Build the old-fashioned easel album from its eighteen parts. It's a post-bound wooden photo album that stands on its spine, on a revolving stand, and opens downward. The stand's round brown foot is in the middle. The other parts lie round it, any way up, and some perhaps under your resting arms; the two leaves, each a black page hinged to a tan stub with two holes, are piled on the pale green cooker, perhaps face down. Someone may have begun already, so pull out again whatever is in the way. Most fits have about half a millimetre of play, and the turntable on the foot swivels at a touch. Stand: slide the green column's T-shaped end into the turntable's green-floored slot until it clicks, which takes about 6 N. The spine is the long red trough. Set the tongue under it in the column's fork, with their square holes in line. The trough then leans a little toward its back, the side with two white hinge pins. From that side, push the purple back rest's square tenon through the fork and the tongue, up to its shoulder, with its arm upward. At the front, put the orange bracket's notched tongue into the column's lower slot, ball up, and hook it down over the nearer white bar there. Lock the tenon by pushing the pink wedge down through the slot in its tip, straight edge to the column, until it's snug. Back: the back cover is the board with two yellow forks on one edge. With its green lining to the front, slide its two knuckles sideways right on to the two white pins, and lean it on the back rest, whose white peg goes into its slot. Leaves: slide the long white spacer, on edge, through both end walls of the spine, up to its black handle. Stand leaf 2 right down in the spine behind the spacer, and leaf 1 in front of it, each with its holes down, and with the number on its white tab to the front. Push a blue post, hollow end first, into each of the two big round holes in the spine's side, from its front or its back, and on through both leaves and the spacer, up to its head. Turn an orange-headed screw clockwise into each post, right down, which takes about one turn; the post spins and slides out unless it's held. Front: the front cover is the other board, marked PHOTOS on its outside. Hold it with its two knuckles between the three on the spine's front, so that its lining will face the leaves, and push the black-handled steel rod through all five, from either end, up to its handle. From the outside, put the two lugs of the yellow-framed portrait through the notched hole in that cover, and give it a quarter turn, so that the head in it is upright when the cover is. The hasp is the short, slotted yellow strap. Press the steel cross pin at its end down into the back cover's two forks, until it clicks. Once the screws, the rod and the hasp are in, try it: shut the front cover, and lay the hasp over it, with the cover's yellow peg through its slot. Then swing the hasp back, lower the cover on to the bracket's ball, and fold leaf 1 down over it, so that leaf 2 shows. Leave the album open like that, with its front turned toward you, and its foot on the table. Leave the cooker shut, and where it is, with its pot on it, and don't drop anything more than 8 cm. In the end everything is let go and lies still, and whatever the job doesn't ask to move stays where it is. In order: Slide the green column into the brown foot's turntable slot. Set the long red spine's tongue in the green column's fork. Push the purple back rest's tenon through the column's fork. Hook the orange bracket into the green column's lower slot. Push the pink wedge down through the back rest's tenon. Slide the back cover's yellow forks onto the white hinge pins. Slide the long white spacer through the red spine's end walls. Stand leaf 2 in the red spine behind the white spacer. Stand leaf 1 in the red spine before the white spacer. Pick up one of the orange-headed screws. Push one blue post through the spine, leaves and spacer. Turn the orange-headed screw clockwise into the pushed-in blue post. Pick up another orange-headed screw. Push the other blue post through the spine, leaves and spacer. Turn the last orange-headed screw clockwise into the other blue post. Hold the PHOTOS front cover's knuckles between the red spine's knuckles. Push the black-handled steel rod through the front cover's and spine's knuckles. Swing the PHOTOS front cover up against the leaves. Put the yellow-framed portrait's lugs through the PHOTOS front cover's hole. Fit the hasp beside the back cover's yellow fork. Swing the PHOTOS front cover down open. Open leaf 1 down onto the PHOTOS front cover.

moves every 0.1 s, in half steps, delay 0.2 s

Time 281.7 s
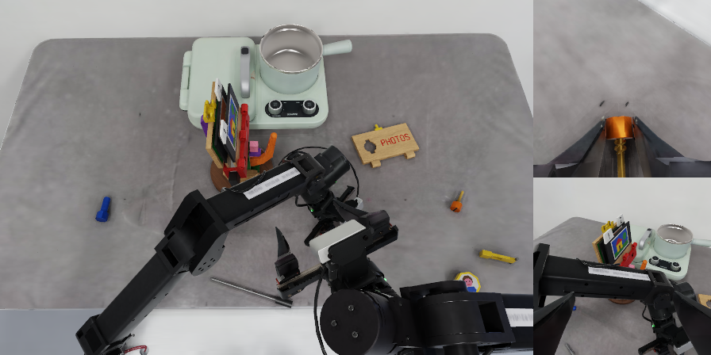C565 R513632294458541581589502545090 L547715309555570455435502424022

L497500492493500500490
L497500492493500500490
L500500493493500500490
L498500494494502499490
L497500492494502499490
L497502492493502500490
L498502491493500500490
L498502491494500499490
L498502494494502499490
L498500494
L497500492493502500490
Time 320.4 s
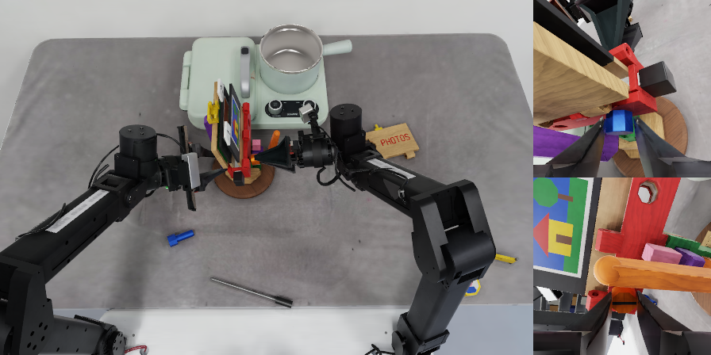C565 R495679343401516497516599497022 L479683343582543538508556418024

R495504491380512499490
R495504491382512500490
R495504491382512500490
R495504491383512499490
R495502491382512497490
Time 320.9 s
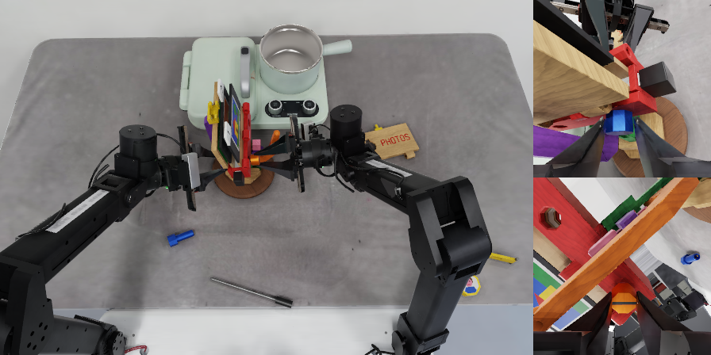C565 R494680345401513497511564424022 L479683343582543538508556418024

R497504492380512499490
R497504492380514499490
R497504492423508499490
R497504492464502500490
R497504492487498500490
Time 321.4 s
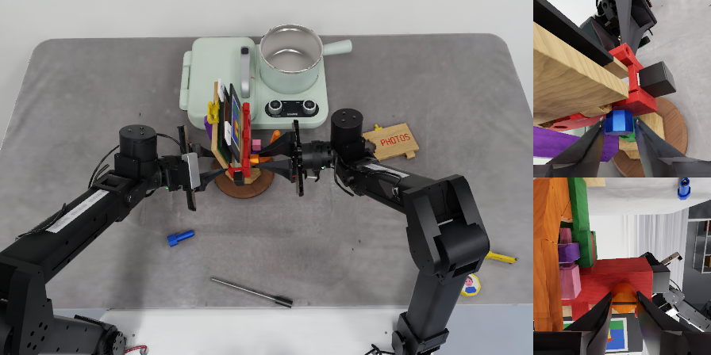C565 R494681345401512499499487401022 L479683343582543538508556418024

R497504492494498499490
R497504492
R497504492
R497504492
R497504492
R497504492
R497504492
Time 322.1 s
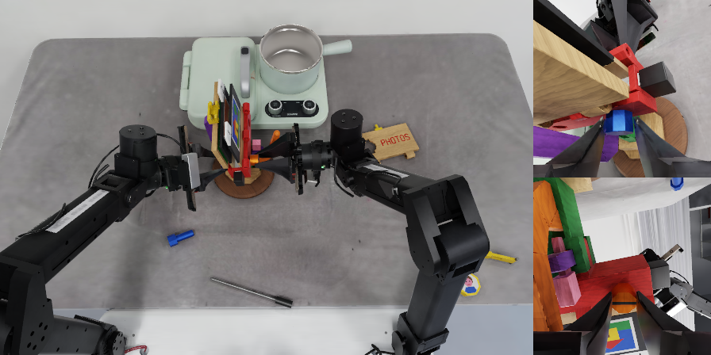C565 R494681345401512499499483401022 L479683342582543538508556418024

R498502494
R498502494
R498504494
R498504494498496501514
R498502494498496501511
R498502494498498501508
R502502503
R502502503
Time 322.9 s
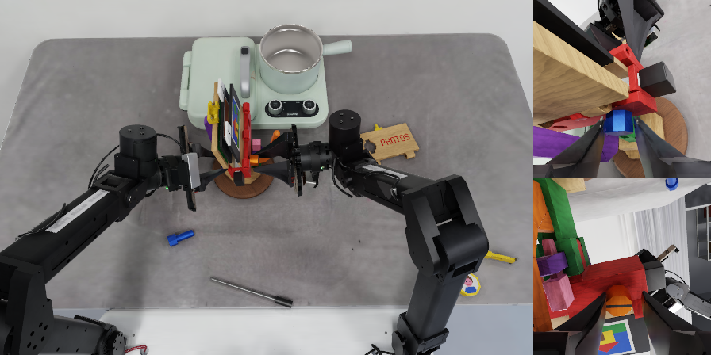C565 R494681344401512497501482402032 L479683343582543538508556418024

R502504503
R505502504
R510502503
R515504503542496498500
R520504503584492498500
R516500501613486499500
R510498503622484502500
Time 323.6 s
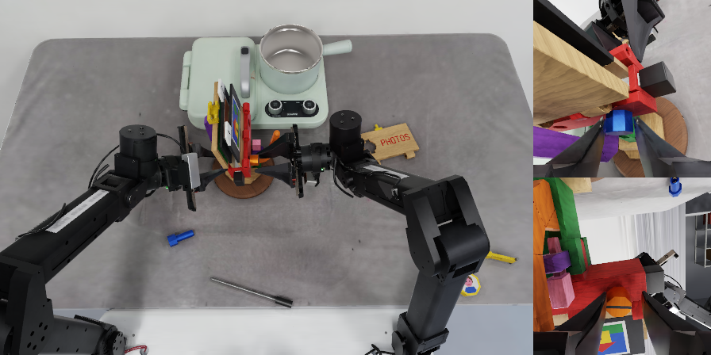C565 R495682344401513497503504400032 L479683342582543538508556418024

R506498501626482504500
R504496499628482505500
R504496499626480507500
R503496498628480505500
R503498498628480505500
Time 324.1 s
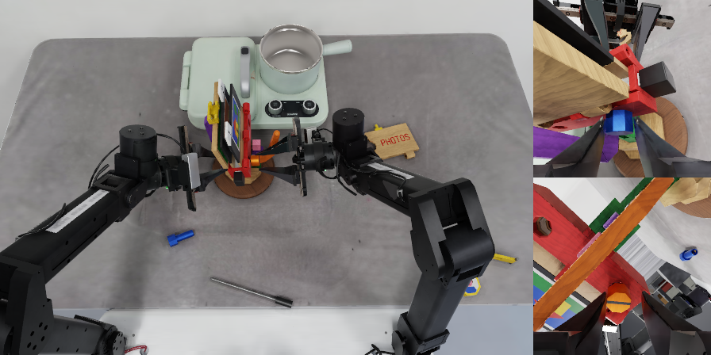C565 R496681343401514498513583446032 L479683342582543538508557418024

R503498500628482505500
R502498503628484505500
R504498505629486504500
R503494508632486504500
R505494509632486504500
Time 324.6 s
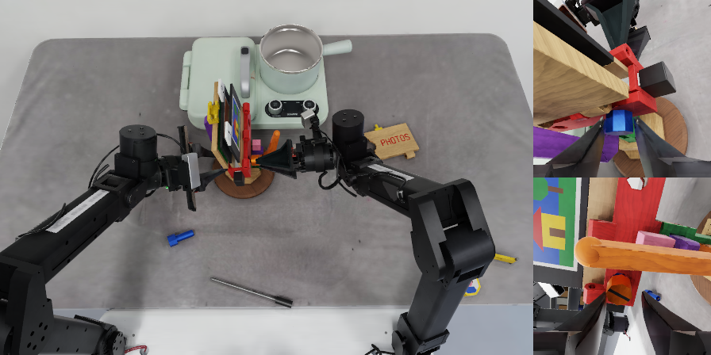C565 R496681340401514495511592538032 L479683342582543538508557418024

R505498509630486506500
R505498509629486504500
R505496509630486506500
R503498508630486506500
R496496505630484506500
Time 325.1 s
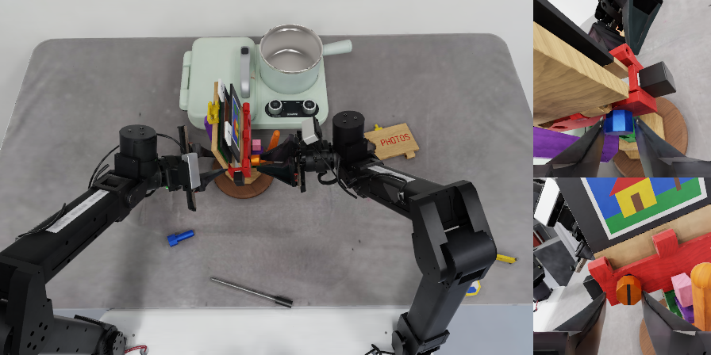C565 R496683340401515496499519598032 L479683342582543538508557418024

R490498503629484504500
R491500502584490504500
R496502501537494502500
R502504503510498500500
R502504503
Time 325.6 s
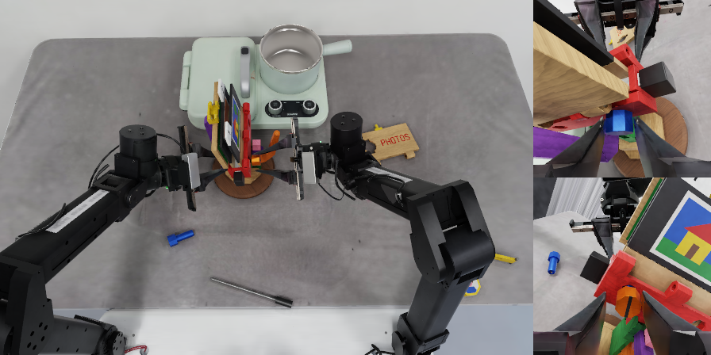C565 R495683341401515497490447584032 L479683342582543538508557418024

R502504503
R502504503
R502504503
R502504503
R502504503
R501502502
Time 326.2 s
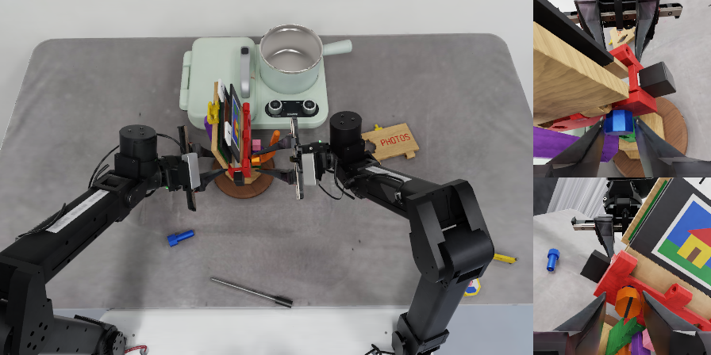C565 R495683341401515496489446583032 L479683342582543538508557418024

R501502502
hold
R504500505498504501500
R505498509496506501500
R505498509496506501500
R503500508
R500500507
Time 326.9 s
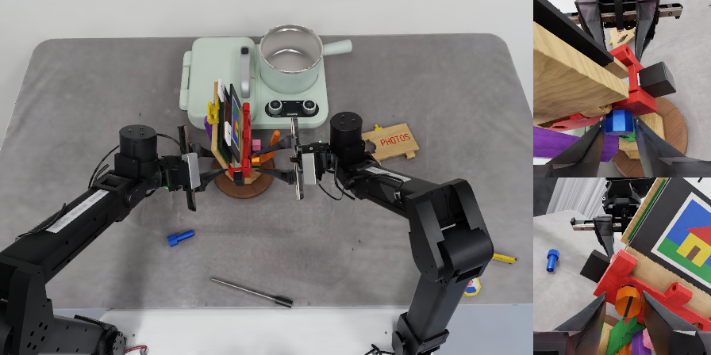C565 R495683342401514497490447584032 L479683342582543538508557418024

R500498507
R502498506
R502498506
R502498506
R502498506
R502498506
R501498504
